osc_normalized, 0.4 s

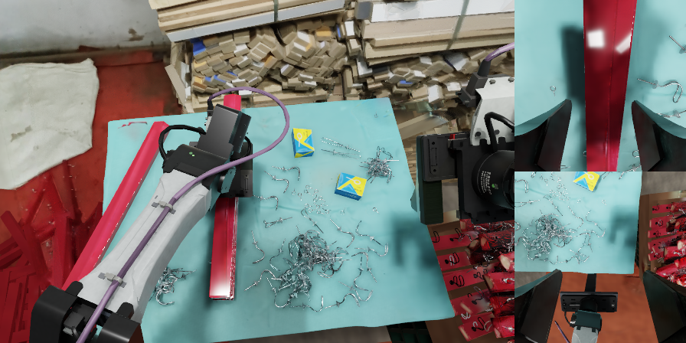R 276 -271 308, 48 0 -88, 1 -100 0, 87. L 410 38 73, 42 -5 -91, -11 -99 0, 64. Camera 148 -5 764, 38 -3 -92, -10 -99 -1

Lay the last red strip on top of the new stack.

[0.000, 0.000, 0.000, 0.000, 0.000, 0.000, -1.00, 0.017, 0.125, 0.306, -0.001, -0.040, -0.065, -0.47]
